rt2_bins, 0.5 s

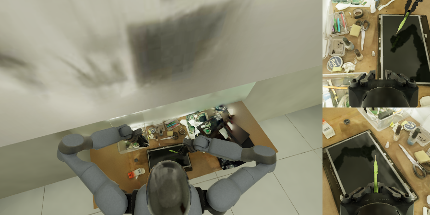R 383 -104 89, 15 45 -88, 94 -34 -1, 9. L 444 125 122, 8 -46 -88, -98 -18 0, 24. Camera -92 13 1389, 57 0 -82, -3 -100 -2

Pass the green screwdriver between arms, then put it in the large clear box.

0 135 168 138 129 126 178 255 103 88 138 134 129 112 192
